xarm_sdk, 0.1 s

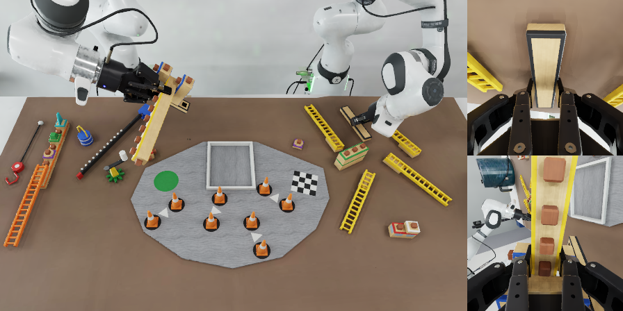R 411 -187 280, -5 87 -49, -12 -49 -86, 33. L 275 442 23, -48 -16 -86, 33 -95 -1, 31. Camera 1055 -45 890, -59 4 -81, 3 100 3
right.set_servo_cartesian([411.5, -187.4, 279.7, -119.5, 7.2, -1.0])
right.set_gripper_position(316)
left.set_servo_cartesian([275.1, 442.2, 22.8, -179.7, 30.3, 19.1])
left.set_gripper_position(300)

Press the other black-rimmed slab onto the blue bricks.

right.set_servo_cartesian([411.4, -187.5, 279.7, -119.5, 7.2, -1.0])
right.set_gripper_position(0)
left.set_servo_cartesian([273.7, 442.4, 26.8, -179.7, 30.3, 18.8])
left.set_gripper_position(0)
